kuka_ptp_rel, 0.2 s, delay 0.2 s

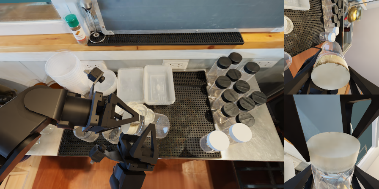R joints -15 3 23 -91 69 -30 35, 508 -158 235, 83 -33 45, -55 -45 70, 57. L joints 62 -5 -47 80 107 48 -58, 511 -118 261, 3 -85 -52, -6 -52 85, 60. Camera 416 -168 576, 45 5 -89, 3 -100 -4

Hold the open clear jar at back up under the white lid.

R: PTP_REL {A1 0.00, A2 0.10, A3 0.08, A4 -0.04, A5 -0.04, A6 0.02, A7 0.10}
R: GRIP(41.7)
L: PTP_REL {A1 0.21, A2 -1.18, A3 -1.99, A4 -2.06, A5 -6.60, A6 -18.26, A7 -1.41}
L: GRIP(45.6)
